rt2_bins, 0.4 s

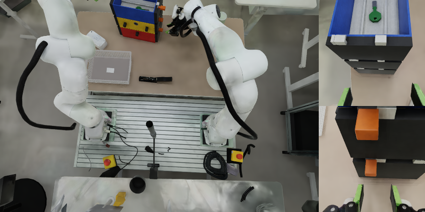R 569 -50 118, 13 76 -64, 98 -17 0, 40. L 646 342 298, -6 -65 -75, -100 8 0, 82. Camera -173 -29 1164, 22 1 -98, 4 -100 0

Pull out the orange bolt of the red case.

0 128 128 128 128 128 128 131 141 126 119 126 128 118 0
